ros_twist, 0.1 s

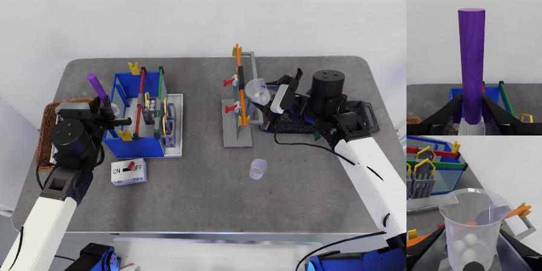R 419 -117 319, 60 70 -39, 79 -45 41, 48. L 372 286 345, 98 4 -18, 4 -100 0, 18. Camera -7 5 870, 47 4 -88, 4 -100 -2

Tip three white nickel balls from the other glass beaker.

right_twist: {linear: {x: 0.036, y: 0.087, z: 0.002}, angular: {x: -0.21, y: -0.06, z: 0.06}}
right_gripper: {position: 0.003}
left_twist: {linear: {x: 0.000, y: 0.000, z: 0.000}, angular: {x: 0.00, y: 0.00, z: 0.00}}
left_gripper: {position: 0.000}
